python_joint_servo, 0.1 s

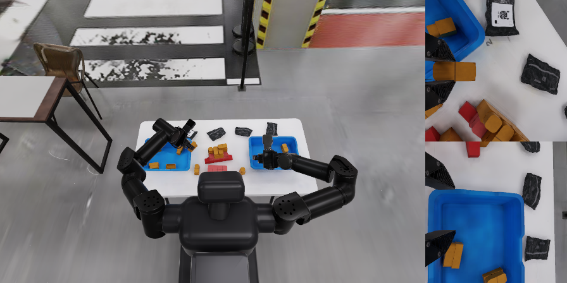R joints -84 -70 110 -120 -118 14 -50, 449 -262 180, 50 0 -87, -1 -100 -1, 59. L joints -63 37 -63 -83 64 72 -1, 545 168 151, 26 -22 -94, -64 -77 1, 25. Camera -197 2 1437, 52 2 -86, 0 -100 -2
right.servo_j([-1.465, -1.218, 1.925, -2.098, -2.052, 0.248, -0.876])
right.gripper.move(0.059)
left.servo_j([-1.098, 0.645, -1.102, -1.444, 1.116, 1.254, -0.019])
left.gripper.move(0.025)

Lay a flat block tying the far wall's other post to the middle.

right.servo_j([-1.470, -1.231, 1.928, -2.104, -2.042, 0.260, -0.871])
right.gripper.move(0.060)
left.servo_j([-1.190, 0.635, -1.249, -1.465, 0.981, 1.192, -0.233])
left.gripper.move(0.000)
